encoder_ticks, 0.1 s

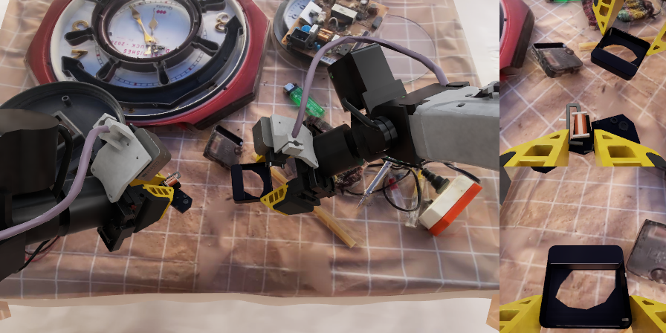R joints 26 106 56 -18 -50 -61, 270 -1 55, -13 80 -59, 99 15 -1, 56. L joints -17 54 24 -16 26 21, 233 136 98, 48 -60 -64, -76 -65 3, 15. Camera 47 5 550, 44 4 -90, 5 -100 -2
2347,3252,2691,1838,1476,1353,56,1858,2659,2323,1866,2347,2290,15

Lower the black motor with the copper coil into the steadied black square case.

2421,3227,2653,1915,1514,1436,51,1955,2703,2342,1842,2540,2488,10
